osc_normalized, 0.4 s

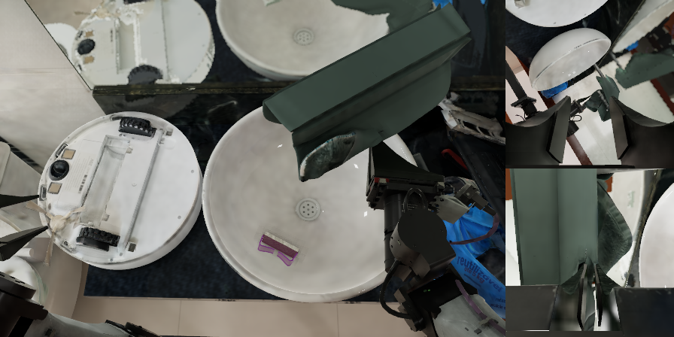R 315 -137 298, 99 -9 -7, -7 4 -100, 9. L 204 407 294, 55 -47 -69, 82 17 54, 47. Camera -2 7 930, 41 8 -91, 3 -100 -7

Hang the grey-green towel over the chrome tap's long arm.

[-0.003, -0.001, -0.001, 0.000, 0.000, 0.000, 1.00, 0.000, 0.000, 0.000, 0.000, 0.000, 0.000, -0.09]
